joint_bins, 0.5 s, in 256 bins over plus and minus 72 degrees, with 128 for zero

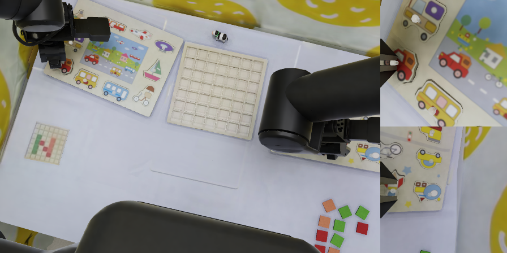R joints -100 -11 144 -108 89 -76 12, 314 -298 78, 8 -62 -78, -99 -13 0, 16. L joints -106 42 -155 -94 67 48 -21, 341 425 30, -20 25 -95, -88 -46 7, 7. Camera 149 20 821, 15 4 -99, 26 -97 0

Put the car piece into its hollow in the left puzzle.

128 128 128 128 128 128 128 41 128 131 130 123 132 132 140 0
